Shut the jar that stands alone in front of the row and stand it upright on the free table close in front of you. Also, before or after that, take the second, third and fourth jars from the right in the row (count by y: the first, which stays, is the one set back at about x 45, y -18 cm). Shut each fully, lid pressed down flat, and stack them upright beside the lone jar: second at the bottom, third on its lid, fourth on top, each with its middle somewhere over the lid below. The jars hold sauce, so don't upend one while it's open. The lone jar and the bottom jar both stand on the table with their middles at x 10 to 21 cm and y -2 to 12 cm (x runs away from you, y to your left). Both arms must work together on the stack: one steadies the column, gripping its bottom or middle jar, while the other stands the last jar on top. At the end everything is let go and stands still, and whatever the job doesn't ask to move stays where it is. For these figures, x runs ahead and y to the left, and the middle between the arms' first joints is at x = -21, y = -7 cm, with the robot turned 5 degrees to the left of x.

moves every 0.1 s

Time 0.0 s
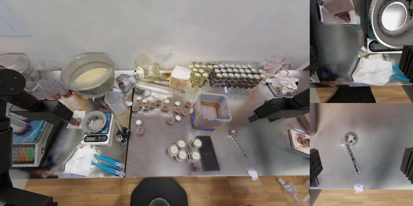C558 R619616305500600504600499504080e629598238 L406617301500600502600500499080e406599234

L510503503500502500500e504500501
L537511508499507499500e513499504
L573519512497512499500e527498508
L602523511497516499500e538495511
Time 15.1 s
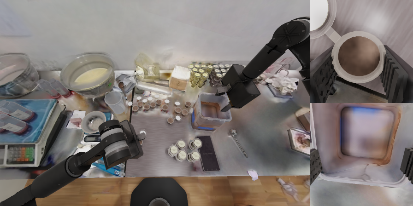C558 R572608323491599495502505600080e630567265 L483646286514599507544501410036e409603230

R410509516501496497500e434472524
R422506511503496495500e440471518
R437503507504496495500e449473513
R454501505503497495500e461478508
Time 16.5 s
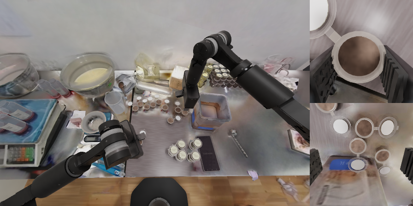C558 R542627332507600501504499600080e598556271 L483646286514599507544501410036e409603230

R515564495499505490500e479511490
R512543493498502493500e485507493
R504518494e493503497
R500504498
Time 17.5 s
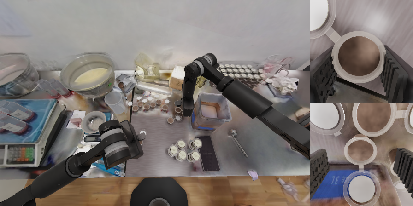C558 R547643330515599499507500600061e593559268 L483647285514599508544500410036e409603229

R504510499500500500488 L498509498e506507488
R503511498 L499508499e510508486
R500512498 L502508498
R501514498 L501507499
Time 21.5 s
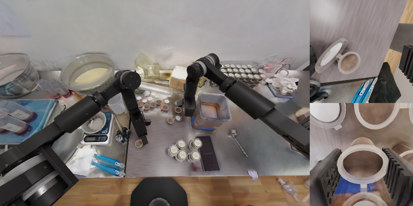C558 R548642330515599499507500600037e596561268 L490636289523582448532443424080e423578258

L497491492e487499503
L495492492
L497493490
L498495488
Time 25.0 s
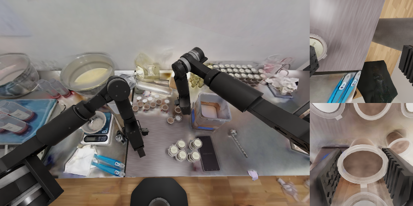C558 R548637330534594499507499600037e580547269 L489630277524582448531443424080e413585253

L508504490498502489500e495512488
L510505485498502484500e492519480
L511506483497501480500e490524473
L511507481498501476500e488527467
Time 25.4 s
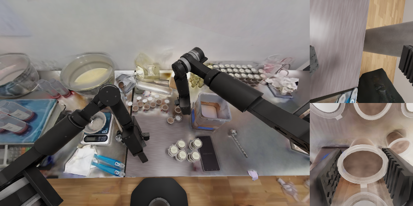C558 R548637330534594499507499600037e580547269 L494631271542572445512435425080e411592245

L510506481500499474500e486529461
L507504482501497473500e485529456
L503503485504495472500e485528451
L498503488506493472500e485527447
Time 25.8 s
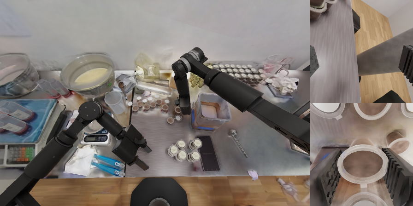C558 R548637330534594499507499600037e580547269 L497632266570551451488441420080e405603227

L492503490508491474500e484524443
L486503494511489476500e484520441
L480503495513487479500e484517440
L475504496513486483500e485513440
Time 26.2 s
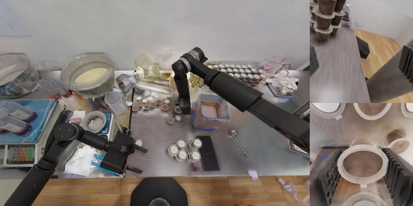C558 R548637330534594499507499600037e580547269 L492631264591530472484463408080e399611203

L471505497514485486500e486508442
L468505498514485489500e487505445
L467505497513486493500e488501450
L468504497513488496500e490499455
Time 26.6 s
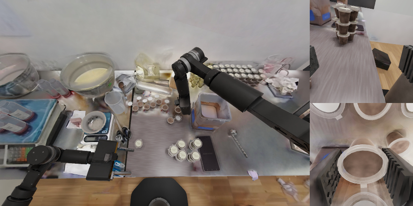C558 R548637330534594499507499600037e580547269 L479632264598520497500487401080e395613182

L471504496512490498500e491497462
L475503496509491499500e493497468
L481502496506493499500e495497476
L489502497503496500500e497498486
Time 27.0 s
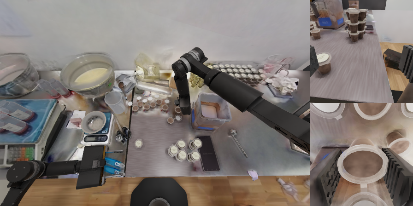C558 R548637330534594499507499600037e580547269 L470633263598517511511499401080e393612171

L496502499e498499495
hold
hold
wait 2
R496500499500498500490e499500499
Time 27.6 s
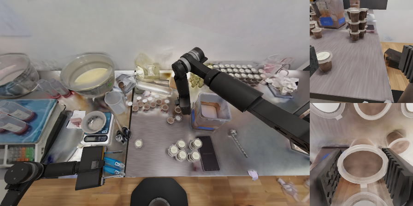C558 R548637330534594499506499600037e580548269 L469633263598518512512499401080e392612170

R483500497501491502490e499505497
R464501492502482503490e499511495
R450504483502474504490e497516492
R436506465501468505490e497519489
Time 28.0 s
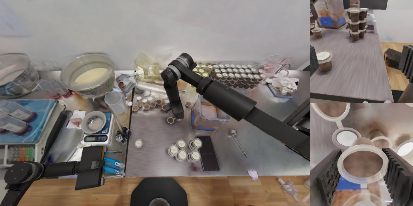C558 R532637324527596510477497597037e579552267 L469633263598518512512499401080e392612170

R431509447500463504490e498521488
R432513429498459504490e498521488
R438515413496459504490e499520488
R452515407495461503490e499518489
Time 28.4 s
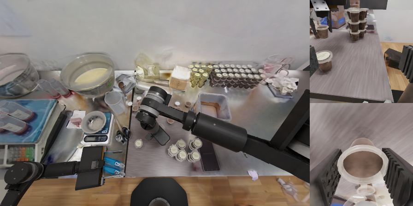C558 R506642293513598517428497569037e579560262 L469633263598518512512499401080e392612170

R467514411494466502490e499516490
R481511427495474501490e499512492
R490507454497484500490e499507495
R496503482499493500490e499503498
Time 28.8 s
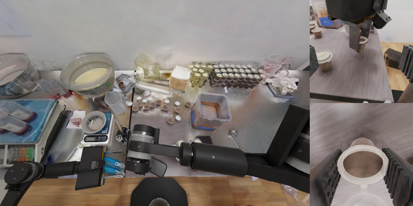C558 R498646268507599515409500542037e579564259 L469633263598518512512499401080e392612170

R499500496
hold
hold
hold
R500504500
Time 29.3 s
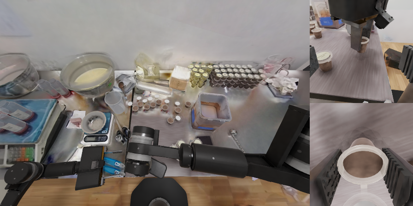C558 R498646268506599515409500541037e579565259 L469633263598518512512499401080e392612170

R501508500
R501509500
R500508500
R500507499e500510493
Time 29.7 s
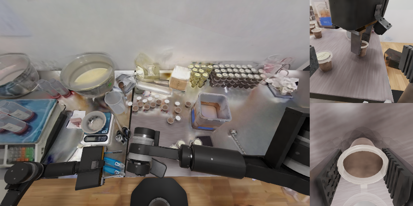C558 R498649268506599515409500541037e579566258 L469633263598518512512499401080e392612170

R500506499e501511493
R499504497499501500519
R500501499499500500519
R500500500500500500509
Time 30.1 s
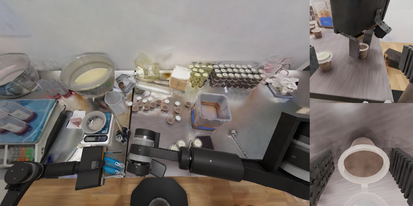C558 R498651268506599514409500541055e579568257 L469633263598518512512499401080e392612170

hold
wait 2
R501494501497499501508
R501488501495499502508
R501491503497500502500
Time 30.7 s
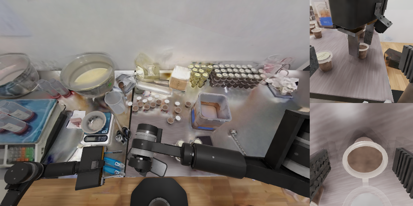C558 R498648267505599510409500540063e580568258 L469633263598518512512499401080e392612170

R501492502497499502500
R500489500495498502500
R501488503495499502500
R502489505496499502500e508502502
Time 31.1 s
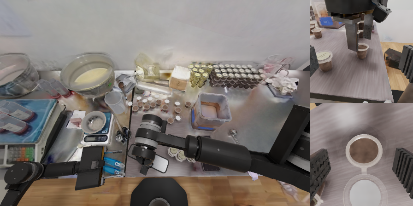C558 R498644268502600504408500538063e583567260 L469633263598518512512499401080e392612170

R504492509497499502500e508503501
R504494510497500502500
R506496511
R505496512
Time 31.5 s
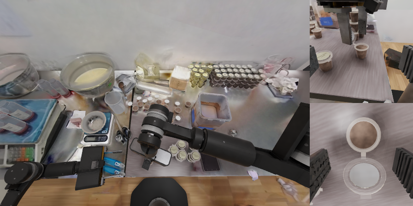C558 R500642271500600500407500537063e585567261 L469633263598518512512499401080e392612170

R505497513
R504498513
R505499512
R505499512
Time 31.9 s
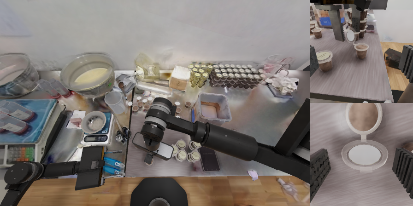C558 R502641276500600500407500537063e587565262 L469633263598518512512499401080e392612170

R505499512
R505499512
R504499508500500500460
R502499503500500500460
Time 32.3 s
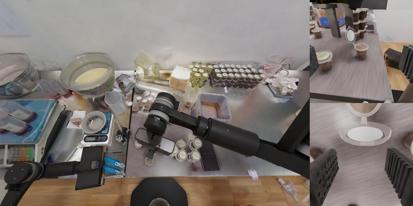C558 R503641280500600500407500537038e588565263 L469633263598518512512499401080e392612170

R500500501500500500464
R500500500500500500483
R500500500500500500492
hold
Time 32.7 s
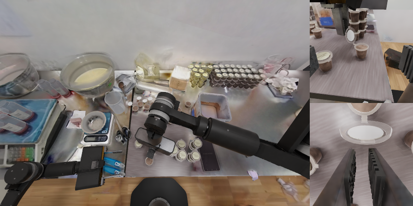C558 R504641280500600500407500537012e588564263 L469633263598518512512499401080e392612170

hold
hold
hold
R498500494
R496501489
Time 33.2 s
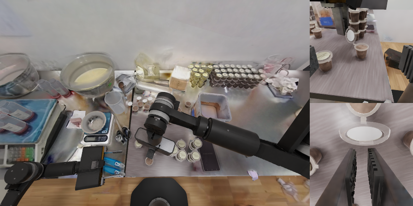C558 R503640279500600500407500538011e588565263 L469633263598518512512499401080e392612170

R496502489
R496501489
R495500488
R494501488
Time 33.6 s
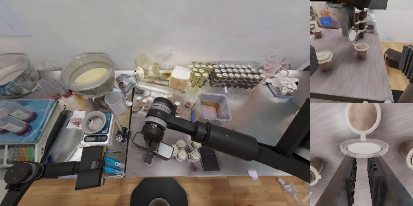C558 R501640275500600500407500538011e586566262 L469633263598518512512499401080e392612170

R495501488
R495502488
R494504488
R495505488
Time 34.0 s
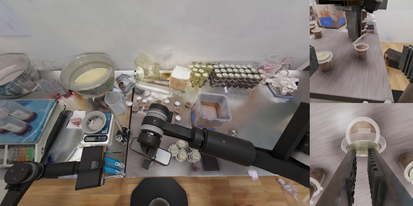C558 R499642270500600500407500538011e585567260 L469633263598518512512499401080e392612170

R495506489
R496508491e496510492
R497510492e497510491
R497507494
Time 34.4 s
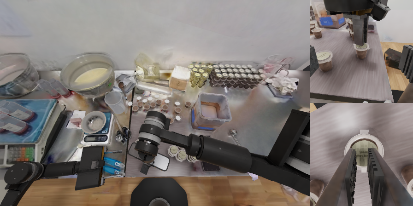C558 R498645267500600500407500538011e584570258 L469633263598518512512499401080e392612170

R499504497
R500503499
R500504499
R500505500
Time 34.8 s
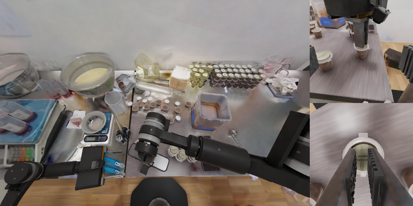C558 R498646267500600500407500538011e583570257 L469633263598518512512499401080e392612170

R500497500
R501489501
R501487501500500500540
R501487501500500500540
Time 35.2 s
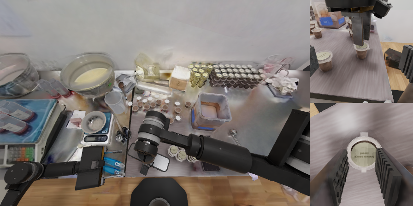C558 R498643266500600500407500537037e584570258 L469633263598518512512499401080e392612170

R501487501500500500532
R500487501500500500512
R500492501
R500497501
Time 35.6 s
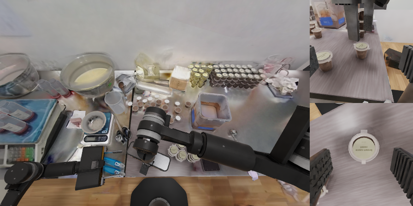C558 R498639267500600500407500537059e584568259 L469633263598518512512499401080e392612170

hold
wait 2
R500500503500502500500e500500500
R500500511501507500500e500499501
R501499521502513501500e500498502
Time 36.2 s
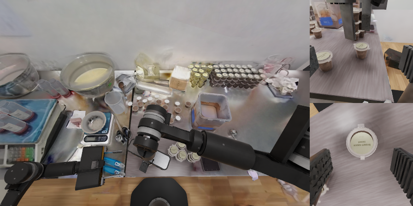C558 R498638270500600501410500544059e584568259 L469633263598518512512499401080e392612170

R503498531502519501500e500497502
R506498540502525500500e499496503
R508498546503530500500e498494503
R512498551503533501500e499493504
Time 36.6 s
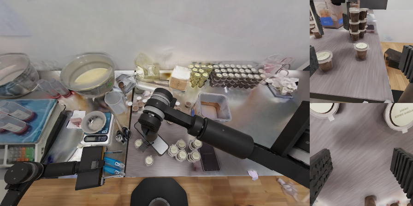C558 R501638287500600505434496575059e583566261 L469633263598518512512499401080e392612170

R516498553502536501500e500493505
R522499554502538501500e499492505
R525500552502539501500e500492505
R529502549502540500500e499491506
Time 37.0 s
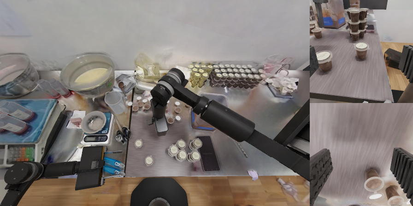C558 R510638309503600508487493599059e583563263 L469633263598518512512499401080e392612170

R532502545502540500500e499491506
R533503540501538500500e499491506
R533504534500536500500e499491505
R532505527500534500500e500491505
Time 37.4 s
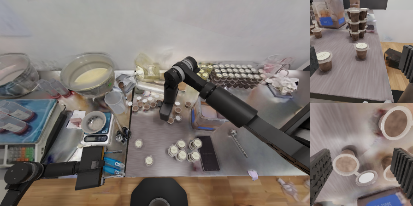C558 R523639326507600507542491590059e583559265 L469633263598518512512499401080e392612170

R530506522500531499500e501492505
R528506518500528499500e500492504
R523505512500524500500e501494504
R518504508500518499500e501495503
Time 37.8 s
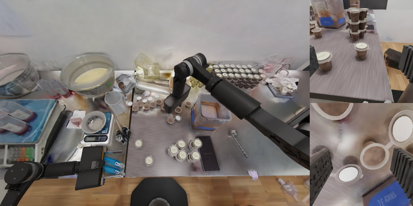C558 R534642333511599504573489567059e583557267 L469633263598518512512499401080e392612170

R514503505499513499500e499496502
R507502502499507500500e499498501
R502501501e501499501
hold
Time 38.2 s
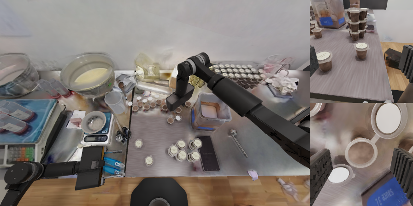C558 R537642334512599502579489560059e583556267 L469633263598518512512499401080e392612170

hold
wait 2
R501506498
R502512496
R502510496
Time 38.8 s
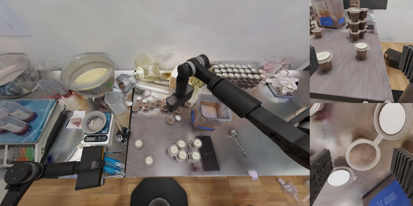C558 R537644333511599502579490560059e583556267 L469633263598518512512499401080e392612170

R500509498
R497509501
R498510500
R499509500
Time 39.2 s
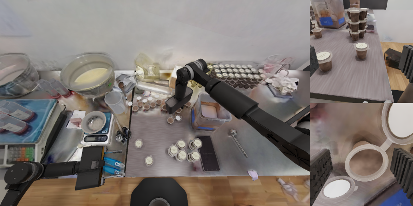C558 R537649333511599502579489560059e581555266 L469633263598518512512499401080e392612170

R501506500500500500466
R500502500500500500466
R500500500500500500482
R500500500500500500489
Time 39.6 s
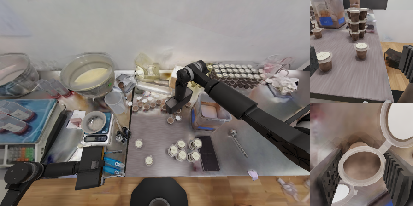C558 R537650333511599502579489560037e580555266 L469633263598518512512499401080e392612170

R500500500500500500489
R500500500500500500489
R501496499
R503491498
R503489500
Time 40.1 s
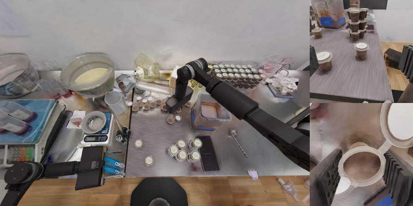C558 R537647333511599503579490560037e582557266 L469633263598518512512499401080e392612170

R502488500
R501486501
R501486502
R501491502
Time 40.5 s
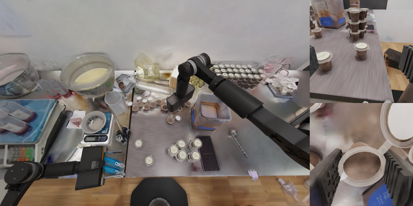C558 R537642333511599502579490560037e585558267 L469633263598518512512499401080e392612170

R500491502
R500488501
R500491501
R501496502
